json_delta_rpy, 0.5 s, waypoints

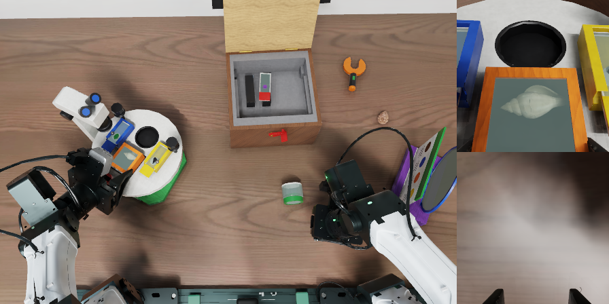R 155 -159 51, 3 22 -97, -15 -96 -22, 30. L 275 270 136, 74 -47 -48, -53 -85 3, 50. Camera 19 23 914, 35 2 -94, 0 -100 -2

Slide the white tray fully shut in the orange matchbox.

{"right": {"position": {"x": -0.1, "y": 0.1, "z": -0.1}}, "left": {"position": {"x": 5.6, "y": 4.9, "z": 12.7}, "rotation": {"roll": 2.1, "pitch": -2.4, "yaw": -0.7}, "grip": 0.70}}
